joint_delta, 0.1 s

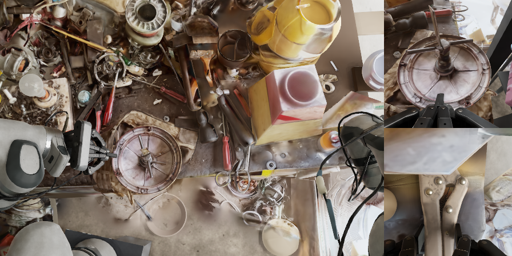R joints 4 23 -10 -141 49 169 -75, 476 -401 16, 16 6 -98, 36 -93 0, 47. L joints -58 -41 105 -165 11 150 111, 306 317 76, 10 -66 -74, -99 -15 0, 0. Camera 187 60 1212, 21 4 -98, 20 -98 0

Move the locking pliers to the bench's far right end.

R499494500494501501497460 L500500500500500500500501
